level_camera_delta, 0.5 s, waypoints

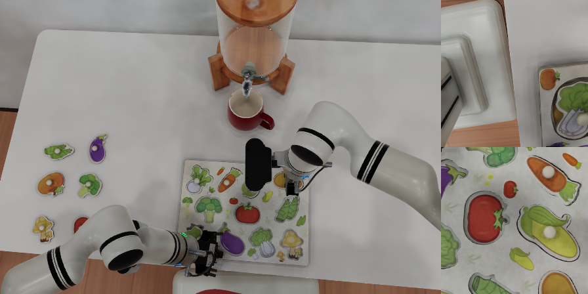R 115 814 158, 0 100 0, 2 0 100, 18. L -49 820 -7, 40 91 -7, 18 -1 98, 0. Camera 836, -5 96 28, 100 5 0

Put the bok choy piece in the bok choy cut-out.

R507500506500501501499 L496503500499499502500
